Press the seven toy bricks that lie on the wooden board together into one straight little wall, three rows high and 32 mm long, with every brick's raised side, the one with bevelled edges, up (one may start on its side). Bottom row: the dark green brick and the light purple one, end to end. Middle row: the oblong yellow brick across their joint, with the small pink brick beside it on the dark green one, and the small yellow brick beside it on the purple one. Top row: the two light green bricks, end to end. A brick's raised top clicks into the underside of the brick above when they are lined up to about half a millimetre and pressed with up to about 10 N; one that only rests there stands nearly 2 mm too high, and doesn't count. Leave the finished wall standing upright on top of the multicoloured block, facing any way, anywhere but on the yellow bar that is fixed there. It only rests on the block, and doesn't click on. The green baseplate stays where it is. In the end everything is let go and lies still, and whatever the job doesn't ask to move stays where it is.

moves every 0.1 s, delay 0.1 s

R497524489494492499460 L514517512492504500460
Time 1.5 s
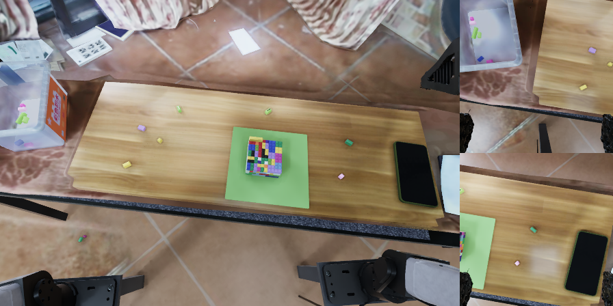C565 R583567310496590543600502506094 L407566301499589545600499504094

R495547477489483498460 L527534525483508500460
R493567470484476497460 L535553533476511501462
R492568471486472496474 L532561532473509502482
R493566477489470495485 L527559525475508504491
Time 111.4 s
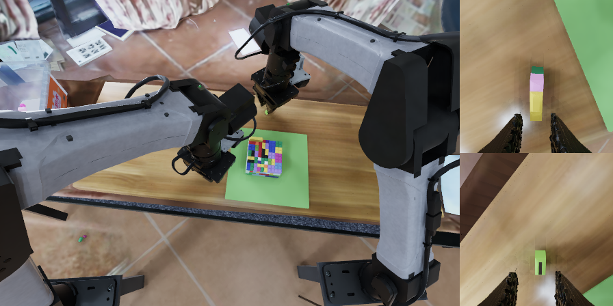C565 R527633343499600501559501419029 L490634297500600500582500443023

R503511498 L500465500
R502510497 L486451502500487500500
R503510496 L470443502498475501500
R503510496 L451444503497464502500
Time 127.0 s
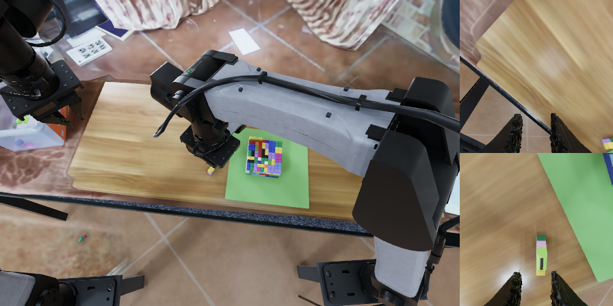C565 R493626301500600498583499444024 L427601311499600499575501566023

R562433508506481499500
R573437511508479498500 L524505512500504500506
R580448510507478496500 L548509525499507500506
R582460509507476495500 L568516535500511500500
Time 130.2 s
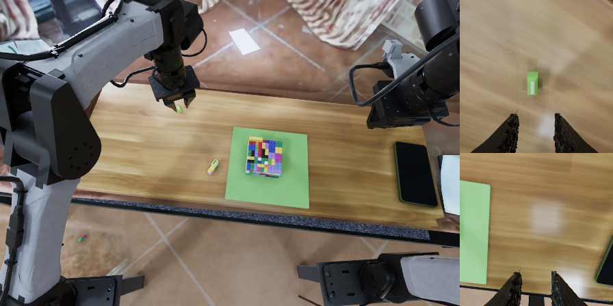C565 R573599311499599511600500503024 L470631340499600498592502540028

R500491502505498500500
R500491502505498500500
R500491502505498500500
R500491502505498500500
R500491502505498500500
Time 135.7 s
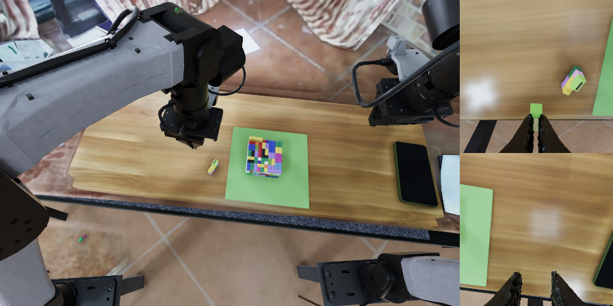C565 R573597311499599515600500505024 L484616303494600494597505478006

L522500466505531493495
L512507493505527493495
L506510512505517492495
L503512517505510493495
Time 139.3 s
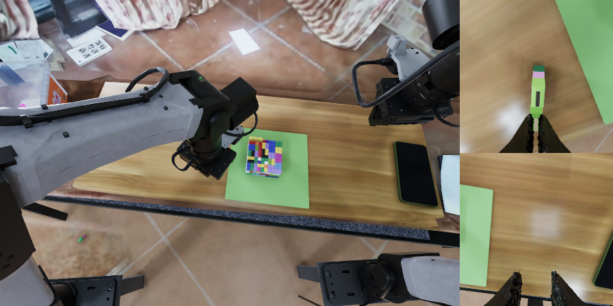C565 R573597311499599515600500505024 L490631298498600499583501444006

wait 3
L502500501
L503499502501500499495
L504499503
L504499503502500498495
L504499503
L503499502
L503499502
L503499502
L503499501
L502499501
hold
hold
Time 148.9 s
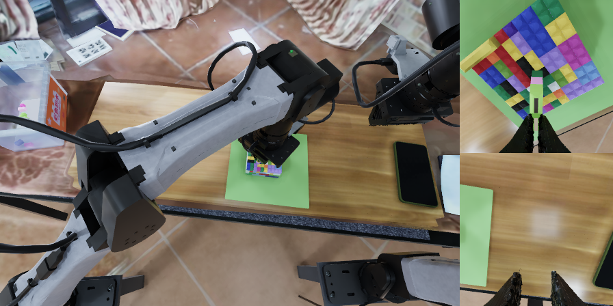C565 R573597311499599515600500505024 L518621302498600500574501433006

L500505500
L500505500
L500505500
L500505500
L500505500
L500505500
L499505500
L499505500
L499505499
L500502499
L500499500
L500499500500500500519
L501499500500500499519
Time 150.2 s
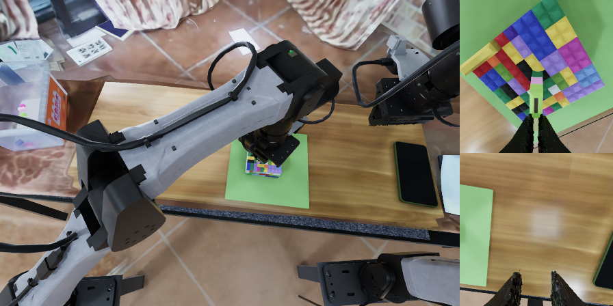C565 R573597311499599515600500505024 L519622302499600501574501433008

L500499499500500500514
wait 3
L500489500501500498500
L500479500503500497500
L501465500505500493500
L501452500507500490500
L496439497507500490500
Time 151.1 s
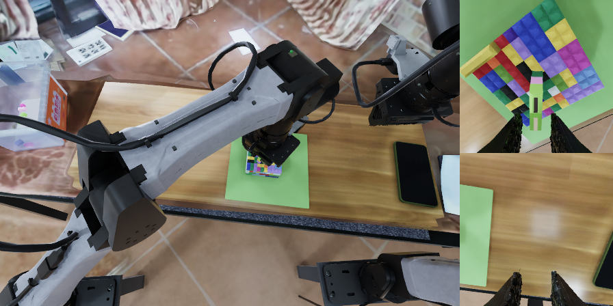C565 R573597311499599515600500505024 L519621302499600501574501433023

L492430494506500491500
L483435487505500493500
L473443480503500496500
L469456477500500500500
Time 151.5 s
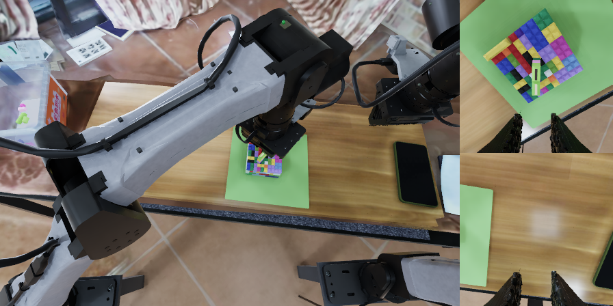C565 R573597311499599515600500505024 L518608302506600506574499433023

L477466483
L483478487
L484486487499500502500
L485483488
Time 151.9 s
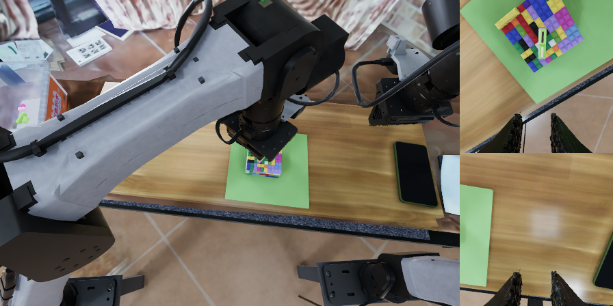C565 R573597311499599515600500505024 L512602298506600505574499433023

L486479489500500500500
L486478489
L488478490
L489480491
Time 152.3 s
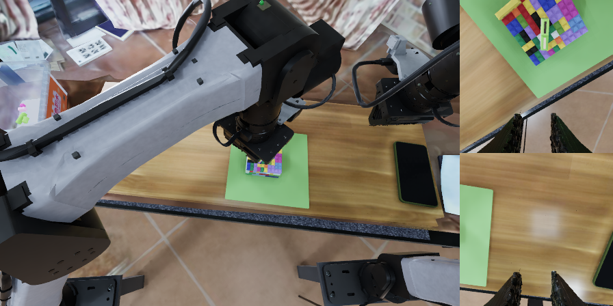C565 R573597311499599515600500505024 L511602297504600504574500433023

L489480491
L489481491
L490481492
L490481492
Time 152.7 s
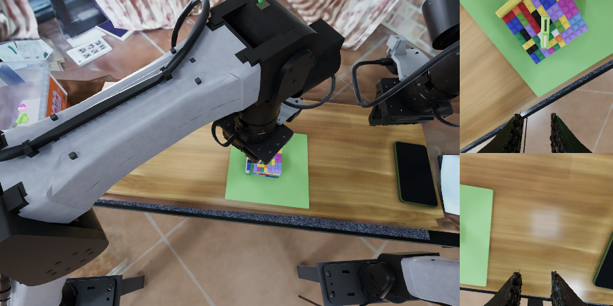C565 R573597311499599515600500505024 L511602297504600504574500433023

L491480492
L491481492
L491481492
L491480492
L491480492
L491480492
L491481492
L491481492
L492482493
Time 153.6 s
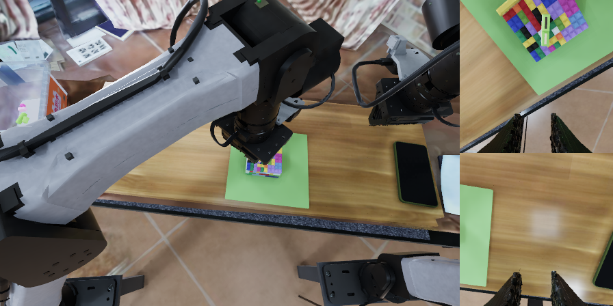C565 R573597311499599515600500505024 L510601296504600504574500433023

L493487494
L494490494
L494490495
L494490495
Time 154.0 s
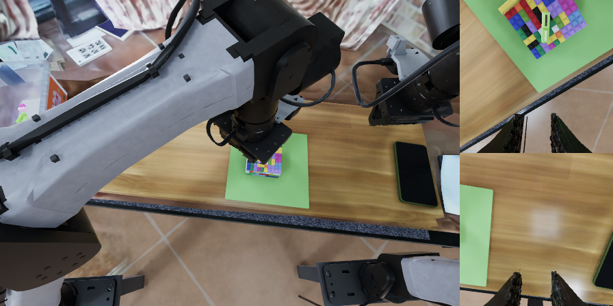C565 R573597311499599515600500505024 L510599296505600505574500433023

L494490495
L494490495
L494490495
L494490495
L495491495
L496492496
L496493496
L496494496
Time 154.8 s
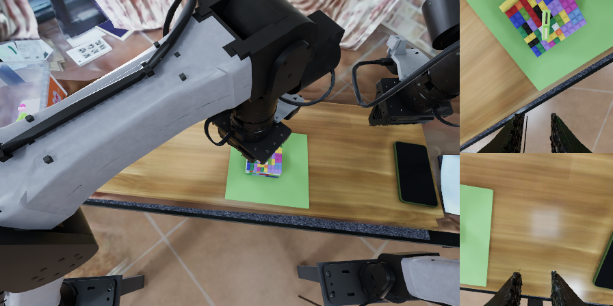C565 R573597311499599515600500505024 L509599296505600505574500433023

L497493497
L497493497
L497493497
L497493497
L497493497
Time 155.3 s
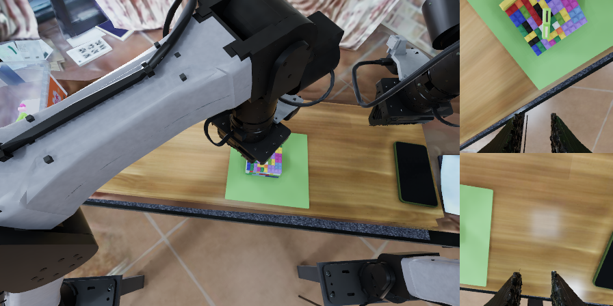C565 R573597311499599515600500505024 L509599295504600504574500433023

L497493497
L497493497
L497493497
L497493497
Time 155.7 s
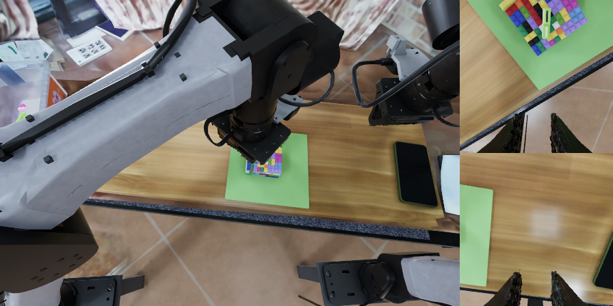C565 R573597311499599515600500505024 L509599295504600504574500433023

L497493497
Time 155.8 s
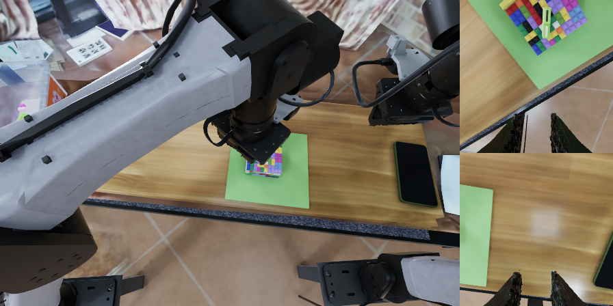C565 R573597311499599515600500505024 L509599295504600504574500433023

done
